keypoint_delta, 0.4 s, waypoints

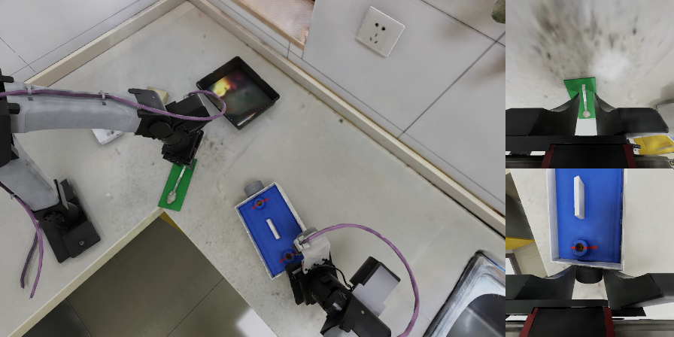R 107 671 25, -38 73 57, 88 10 46, 52. L -188 699 308, 7 98 17, 95 -2 -32, 29. Camera 725, 0 92 38, 100 0 0

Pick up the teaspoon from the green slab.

R519520515470474478439497475 L497510502491500502499499498
